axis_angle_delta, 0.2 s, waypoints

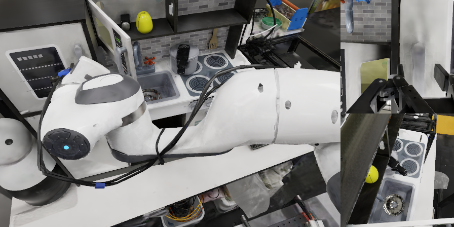R 611 563 772, 96 -3 -26, 3 100 -1, 48. Camera 66 474 1151, 61 -19 -77, -30 -95 0

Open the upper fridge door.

position: -0.1 -0.1 0.0; rotation: 0.17 0.10 -0.98 0.4; gripper: 0.7
